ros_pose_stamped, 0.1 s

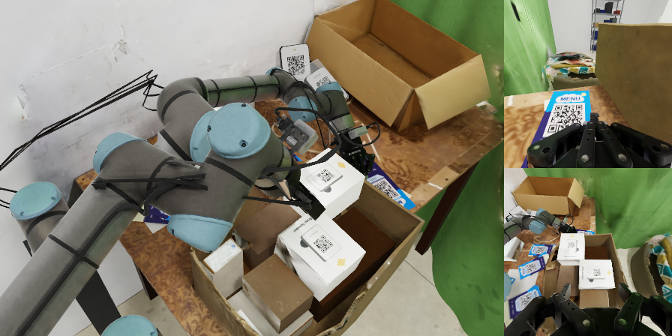R 379 -269 431, 47 2 -88, 2 -100 -1, 88. L 788 -171 35, -21 -80 -57, -97 23 3, 0. Camera -18 -615 1126, 41 50 -76, 77 -63 0
right_pose: {position: {x: 0.3785, y: -0.2694, z: 0.4314}, orientation: {x: -0.971, y: -0.010, z: -0.240, w: 0.009}}
right_gripper: {position: 0.0876}
left_pose: {position: {x: 0.7882, y: -0.1708, z: 0.0353}, orientation: {x: 0.555, y: -0.690, z: 0.277, w: 0.374}}
left_gripper: {position: 0.0004}

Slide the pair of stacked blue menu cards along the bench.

left_pose: {position: {x: 0.7706, y: -0.2115, z: 0.0236}, orientation: {x: 0.501, y: -0.717, z: 0.277, w: 0.398}}
left_gripper: {position: 0.0000}
